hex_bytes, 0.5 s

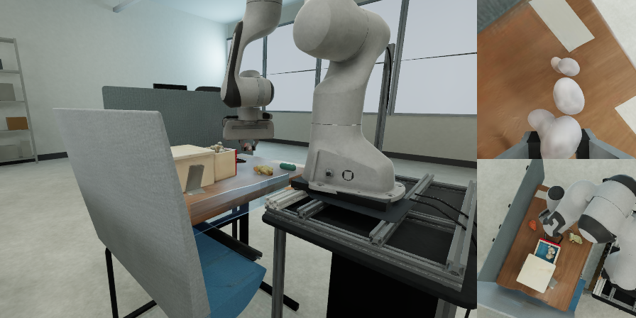R 40 167 955, 0 100 0, 97 0 24, 26. Camera 229, 0 22 98, 100 0 0

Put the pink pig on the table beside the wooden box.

4BF7474677D87A76F4B31
